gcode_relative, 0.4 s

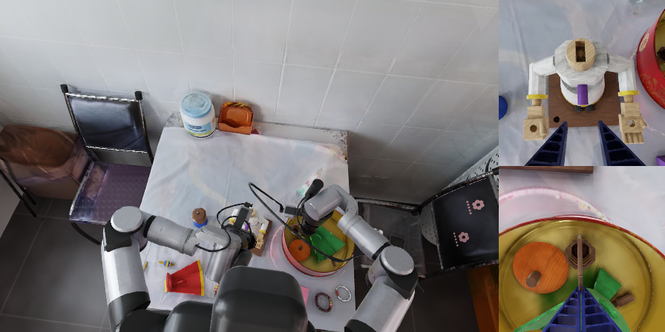R 439 -196 96, 2 14 -99, 98 -18 -1, 4. L 367 32 194, 56 -15 -81, -26 -96 -1, 32. Camera 28 0 1264, 49 3 -87, 11 -99 2

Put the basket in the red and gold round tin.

T1 G91 G1 X0.5 Y0.0 Z-10.2 A0.0 B0.0 C0.0 S0.2
T2 G91 G1 X-0.3 Y0.1 Z-0.4 A0.0 B0.0 C0.0 S32.0
